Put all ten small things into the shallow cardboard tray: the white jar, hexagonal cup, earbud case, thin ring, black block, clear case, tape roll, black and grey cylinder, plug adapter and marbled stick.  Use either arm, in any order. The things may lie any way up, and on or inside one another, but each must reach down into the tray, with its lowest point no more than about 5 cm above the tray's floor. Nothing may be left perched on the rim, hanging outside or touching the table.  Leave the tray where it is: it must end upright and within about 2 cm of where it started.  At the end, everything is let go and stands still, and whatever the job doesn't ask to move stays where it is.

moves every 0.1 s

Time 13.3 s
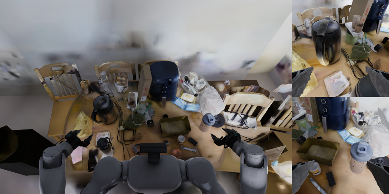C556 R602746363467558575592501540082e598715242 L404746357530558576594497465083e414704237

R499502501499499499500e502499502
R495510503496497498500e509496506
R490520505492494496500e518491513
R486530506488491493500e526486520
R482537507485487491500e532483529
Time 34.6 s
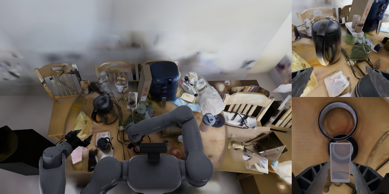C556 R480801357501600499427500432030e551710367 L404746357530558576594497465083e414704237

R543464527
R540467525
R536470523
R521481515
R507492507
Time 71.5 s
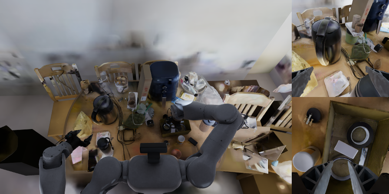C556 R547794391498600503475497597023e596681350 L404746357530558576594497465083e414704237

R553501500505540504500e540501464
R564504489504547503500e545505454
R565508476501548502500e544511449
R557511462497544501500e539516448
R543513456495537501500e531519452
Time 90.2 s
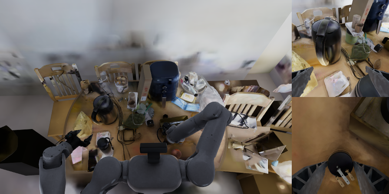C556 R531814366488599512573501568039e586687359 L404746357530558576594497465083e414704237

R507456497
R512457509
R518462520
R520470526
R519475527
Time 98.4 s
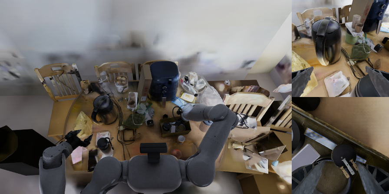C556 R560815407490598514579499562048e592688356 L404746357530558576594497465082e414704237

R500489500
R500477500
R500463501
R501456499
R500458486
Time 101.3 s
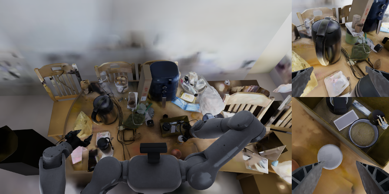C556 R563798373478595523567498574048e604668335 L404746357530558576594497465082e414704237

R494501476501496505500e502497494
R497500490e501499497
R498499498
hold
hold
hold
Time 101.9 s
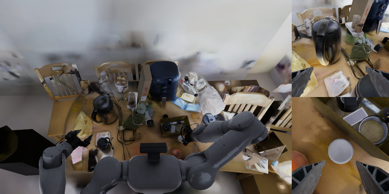C556 R562799369475594523565499576048e605667334 L404746357530558576594497465082e414704237

R498504501500500501524
R497509502500500501524
R496511503500500501514
R496510502
R497509502
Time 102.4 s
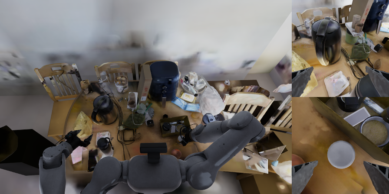C556 R561802370474594523565500576071e605671336 L404746357530558576594497465082e414704237

R498507502
R498506502
R498506502
R498506502
R498506502
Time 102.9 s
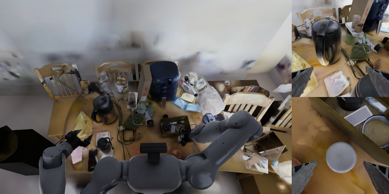C556 R560805371474594522565500576071e605674339 L404746357530558576594497465082e414704237

R498506501
R499505501
R499504501
R499504502
R498504502
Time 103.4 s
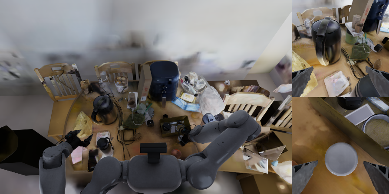C556 R559807371473594522565500576071e605676340 L404746357530558576594497465082e414704237

R499504502
R499503501
R499503501
R498504502
R498504502
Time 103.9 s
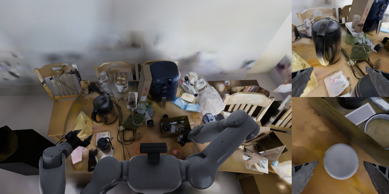C556 R559809371473594523565500576071e604677341 L404746357530558576594497465082e414704237

R499504502
R499503502
R499503501
R499502501
hold
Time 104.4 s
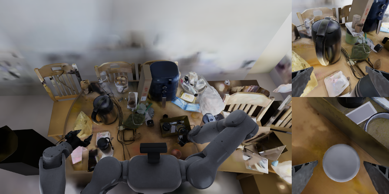C556 R558810371473594522565500576071e604679342 L404746357530558576594497465082e414704237

hold
hold
R499500501500500500460
R500500501500501500460
R500500500500500500460
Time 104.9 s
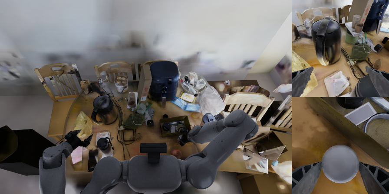C556 R558810372474594523565500576051e604679342 L404746357530558576594497465082e414704237

R500500500500500500460
R500500500500500500460
R500500500500500500460
R503489497
R506479495
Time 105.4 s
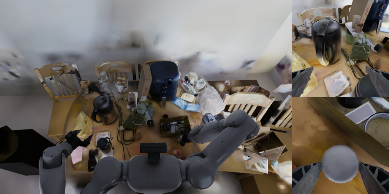C556 R559808371474594522565501576051e604676340 L404746357530558576594497465082e414704237

R509466494
R511458493
R510457507
R509459522
R507467530
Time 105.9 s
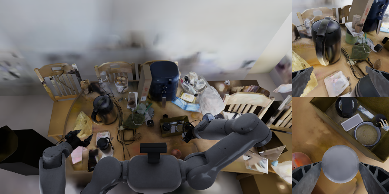C556 R563790372473594521566502576051e604662329 L404746357530558576594497465082e414704237

R507475532
R503486521
R502495509
hold
hold
R501501512500502499490e495501508
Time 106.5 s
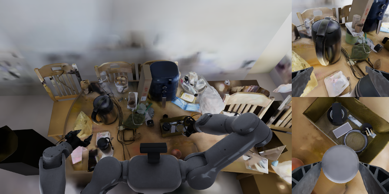C556 R565785380474594523566500575051e601659329 L404746357530558576594497465082e414704237

R500504537500505498490e485505526
R493508554500507499490e477511540
R488510545500505500490e479512536
R492508519e489507519
R497504502
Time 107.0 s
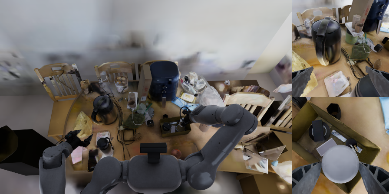C556 R562788397476594525572500569051e594663341 L404746357530558576594497465082e414704237

hold
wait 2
R499506499
R500512499
R500516500
R500514500
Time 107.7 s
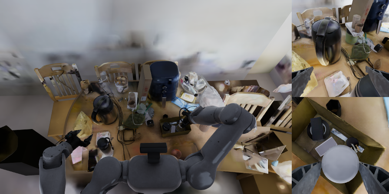C556 R561792397476594525572500569051e594665343 L404746357530558576594497465082e414704237

R500513499
R500514500
R500514500
R501513500
R501512500
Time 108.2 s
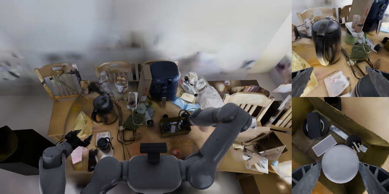C556 R561798397476594525572500569051e594670347 L404746357530558576594497465082e414704237

R500511500
R500510500
R500509500
R500505500
R500505500
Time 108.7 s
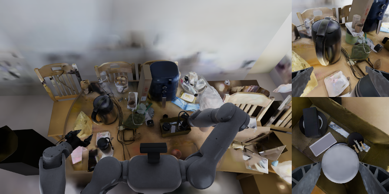C556 R561803396476594525572500569051e594673349 L404746357530558576594497465082e414704237

R500505501
R500506501
R500506501
R500505501
R500504500
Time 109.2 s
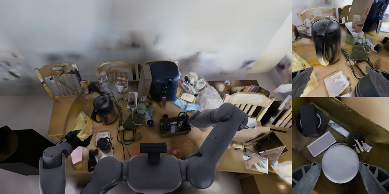C556 R561805397476594525572500569051e593675350 L404746357530558576594497465082e414704237

R500504501
R500504501
R501504500
R500504500
R500504501
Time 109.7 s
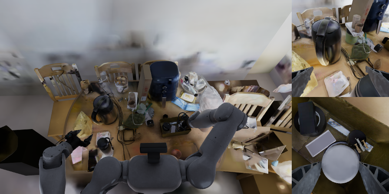C556 R561807396476594525572500569051e593676351 L404746357530558576594497465082e414704237

R500503501
R500503501
R500504501
R500504501
R501503500
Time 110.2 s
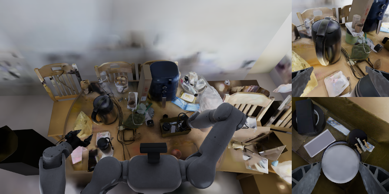C556 R561809397476594525572500569051e593678351 L404746357530558576594497465082e414704237

R500502500
hold
hold
hold
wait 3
R500500501500500499514
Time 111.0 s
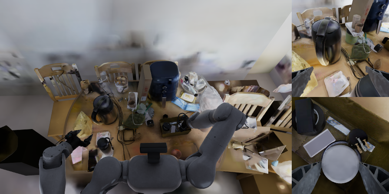C556 R561809397476594525572500569051e593678352 L404746357530558576594497465082e414704237

R500500501500500499510
R500500500499500500508
hold
hold
hold
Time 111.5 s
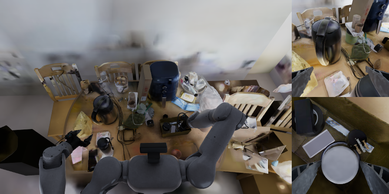C556 R561809397477594525572500570060e593677351 L404746357530558576594497465082e414704237

R500487499
R500474499
R501463502
R501459501
R501473502
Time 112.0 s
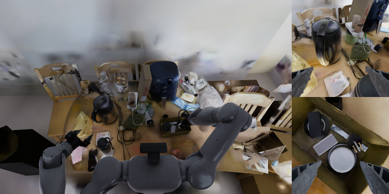C556 R561796397477594524572500570060e594668346 L404746357530558576594497465082e414704237

R501489502
R501499499
hold
hold
R495499504501497500500e497500503
R480497515503486499500e487502512
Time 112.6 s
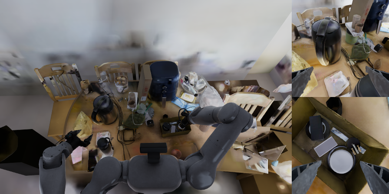C556 R559794398476594524568499573060e592667346 L404746357530558576594497465082e414704237

R457496528505472498500e472505523
R434497531506462497500e459509531
R417501522505456497500e451514533
R408506509503455498500e448519531
R412509497501459498500e450522526
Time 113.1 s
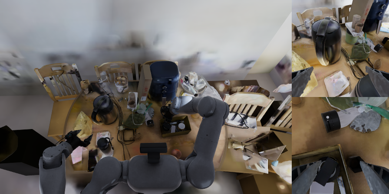C556 R523793408466594511505491599060e573673359 L404746357530558576594497465082e414704237

R427509490500467499500e458520519
R453507491500479500500e473514511
R481504496500492500500e488507505
R496502499
hold
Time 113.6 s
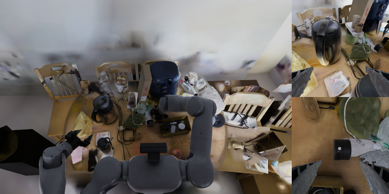C556 R507795405465594502480491598060e562678363 L404746357530558576594497465082e414704237

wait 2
R499506501
R498512501499501499500
R497515500
R498511500
R497510500
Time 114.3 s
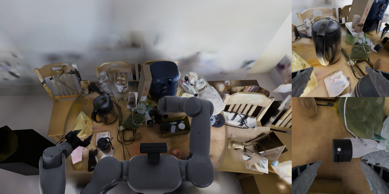C556 R506800405466594501481492598060e561682365 L404746357530558576594497465082e414704237

R497511501
R496513500
R496512500500501500500
R497510499
R497509499
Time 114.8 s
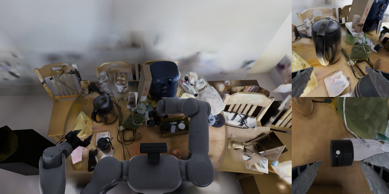C556 R505805405466594502482491598060e559685366 L404746357530558576594497465082e414704237

R497508500
R497507500
R497506500
R497506500
R497506500
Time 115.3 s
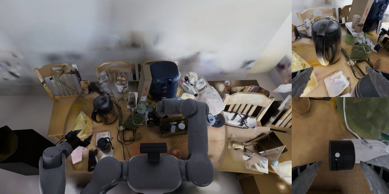C556 R504809406466594502482492598060e558689367 L404746357530558576594497465082e414704237

R497505500
R498504500
R498503500
R498503500
R498503500
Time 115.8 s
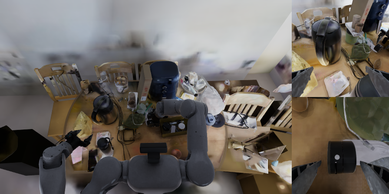C556 R503811406466594502482492598060e557690367 L404746357530558576594497465082e414704237

R498504500
R498504500
R498503500
R498503501
R498503501
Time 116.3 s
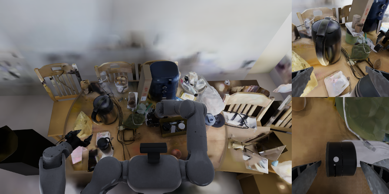C556 R502813406466594502482492598060e556692367 L404746357530558576594497465082e414704237

R498503500
R498503499
R498502500
hold
hold
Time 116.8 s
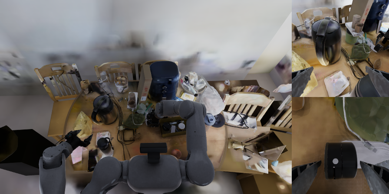C556 R502814406466594502482491598060e556693367 L404746357530558576594497465082e414704237

hold
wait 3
R500500499500500500460
R500500499500500500460
R500500500500500500460
R500500500500500500460
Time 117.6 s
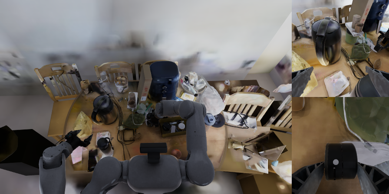C556 R502814406466594502482491598042e556692367 L404746357530558576594497465082e414704237

R500500500500500500460
R500500500500500500460
R505487500
R510473499
R516456502
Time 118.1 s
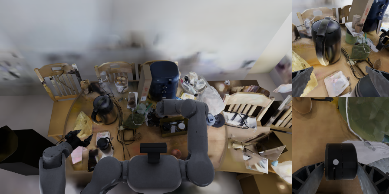C556 R504807404466594501481493598042e558687366 L404746357530558576594497465082e414704237

R520448503
R519449504
R518453504
R511473503
R506490504
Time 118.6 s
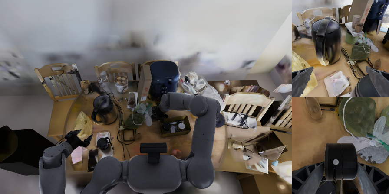C556 R510788405466594502481492598042e565672361 L404746357530558576594497465082e414704237

R503499500
R503499501
R502499501
R502499501
R502499501
R502499501
R502499501
R502499501
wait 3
R500500502500502500490e499500500
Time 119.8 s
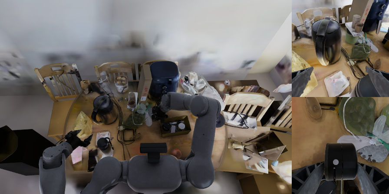C556 R511788405466594502482492598042e566672361 L404746357530558576594497465082e414704237

R501499506500507500490e501500500
R502499511501512501490e503500499
R504497516501518502490e504499499
R510497519500523501490e506498498
R517499520500526500490e507498498
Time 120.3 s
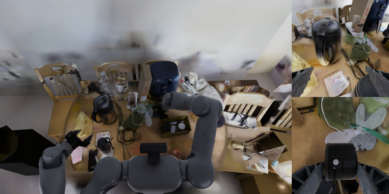C556 R514787413467593513514491599042e567672360 L404746357530558576594497465082e414704237

R523500518499529499490e508498497
R529501514497531498490e509498497
R533502509496531497490e510498497
R537504501494530495490e510498496
R538505493492528495490e509498496
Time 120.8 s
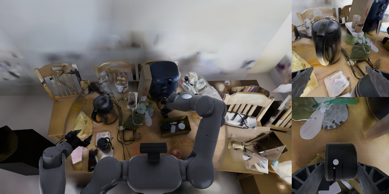C556 R530789417483596520565495576042e572671359 L404746357530558576594497465082e414704237

R536505486491526495490e509498496
R533505481490523494490e509499497
R527503478489519495490e508500497
R522502478490516496490e507499497
R517501480491513496490e505499498
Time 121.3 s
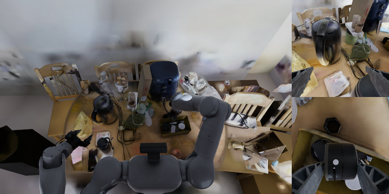C556 R545791407498600505588499548042e576670357 L404746357530558576594497465082e414704237

R511501484493509497490e504500499
R506500491496505499490e502500499
R501500496e501499499
hold
hold
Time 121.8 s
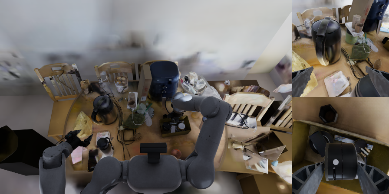C556 R548791403500600500591500542042e576671357 L404746357530558576594497465082e414704237

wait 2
R500506500
R500512500
R500515500
R500514500
R500513500
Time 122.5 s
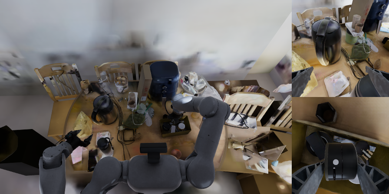C556 R548796404500600500591500542042e576674359 L404746357530558576594497465082e414704237

R499512500
R499511500
R500510500
R500509500
R499508500e494503503
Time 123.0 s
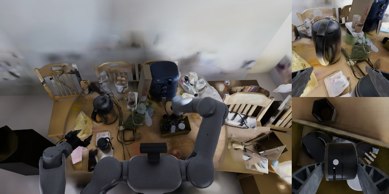C556 R548801404500600500591500542042e575677360 L404746357530558576594497465082e414704237

R499508500e494503503
R500507500
R500506499
R500506500
R500506500
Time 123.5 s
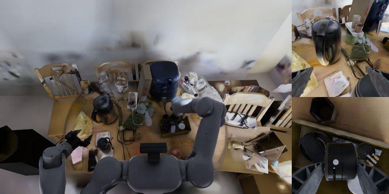C556 R548803403500600500591500542042e574678361 L404746357530558576594497465082e414704237

R500505500
R500505500
R500505500
R500505500
R500505500
